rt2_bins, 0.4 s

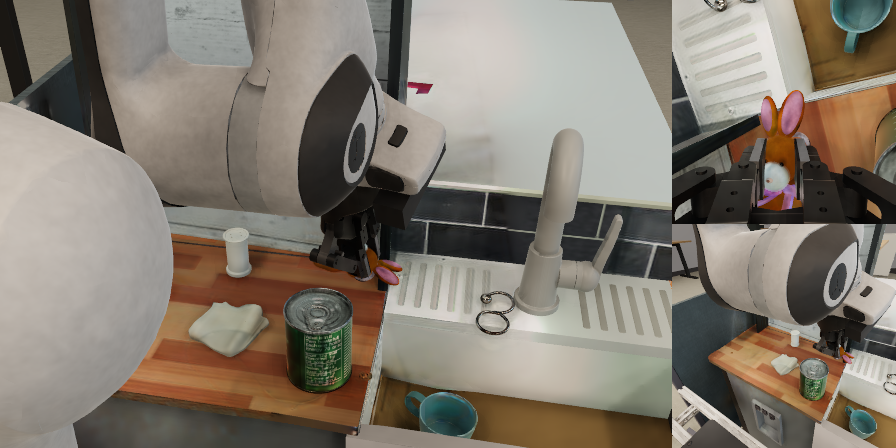R 400 -133 228, 36 -10 -93, -89 26 -37, 17. Camera -181 -221 639, 83 16 -54, 20 -98 0

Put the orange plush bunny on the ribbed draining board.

0 142 88 119 125 118 128 255
